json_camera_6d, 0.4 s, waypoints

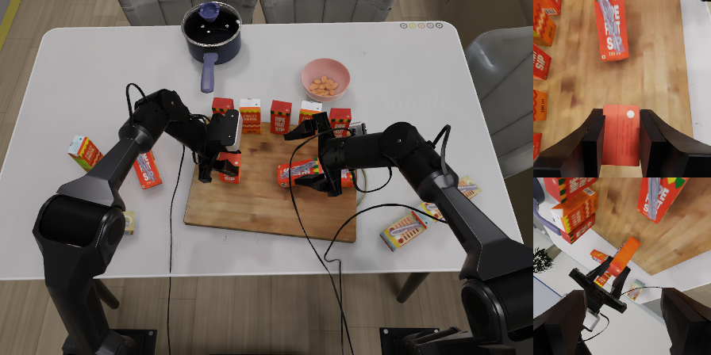R 60 -38 747, -71 5 71, 21 97 15, 71. L -74 -34 845, 52 41 75, -13 91 -40, 29. Camera 863, 0 -43 -90
{"right": {"position": [0.060, -0.038, 0.747], "rotation": [0.676, -0.257, 0.691, 0.214, 0.965, 0.150], "gripper": 0.071}, "left": {"position": [-0.074, -0.034, 0.845], "rotation": [0.841, -0.108, -0.529, -0.134, 0.907, -0.399], "gripper": 0.029}}

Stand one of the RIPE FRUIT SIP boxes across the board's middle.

{"right": {"position": [0.061, -0.029, 0.765], "rotation": [0.679, -0.258, 0.688, 0.247, 0.962, 0.117], "gripper": 0.072}, "left": {"position": [-0.057, -0.050, 0.826], "rotation": [0.788, -0.139, -0.600, -0.103, 0.930, -0.352], "gripper": 0.023}}
